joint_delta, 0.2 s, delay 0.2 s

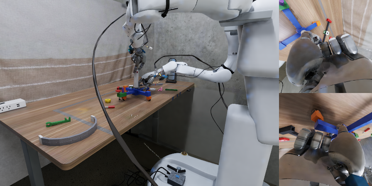R joints -59 -9 -15 -110 -60 -13 37, 547 -40 48, 10 44 -89, -98 21 0, 24, tips -48 -146 233, -46 -178 233, -20 -142 134, 1 -143 131, 21 -149 123. L joints -31 49 94 -101 54 -33 -9, 568 23 189, 58 15 -80, 26 -96 1, 27, tips -65 147 219, -65 185 220, -32 149 122, -11 151 120, 9 157 112. Camera -16 916 329, 50 -82 -27, -85 -52 0

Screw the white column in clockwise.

R500500500500500500500476t500500500i500501500 L484471505579589413654473i500500500
